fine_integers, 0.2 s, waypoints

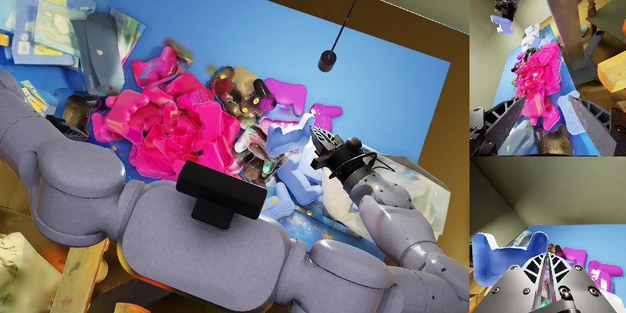R 328 -110 217, 52 79 -34, 60 -62 -51, 2. L 105 391 177, 28 -72 -64, -86 11 -50, 73. Camera -10 -45 1699, 15 5 -99, 35 -94 0
32784,-10959,21726,-20197,-4257,-10357,162,10533,39088,17672,15441,-21792,12125,7292

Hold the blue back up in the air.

32859,-9444,23008,-20251,-4213,-10388,0,10584,39030,17687,15441,-21815,12142,7414
